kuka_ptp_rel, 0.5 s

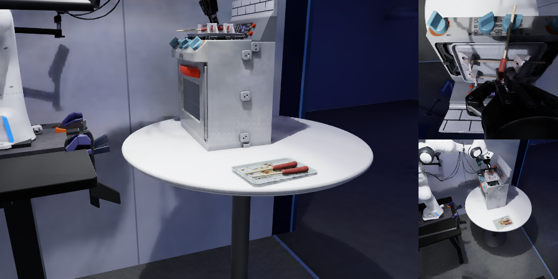R joints 6 10 -1 -101 -7 131 18, 698 53 426, 35 -5 -94, 14 99 0, 19. Camera 134 -1094 367, 41 86 -29, 90 -43 0

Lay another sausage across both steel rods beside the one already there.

PTP_REL {A1 -4.28, A2 -1.49, A3 -1.02, A4 0.58, A5 2.97, A6 -1.91, A7 -5.50}
GRIP(25.0)
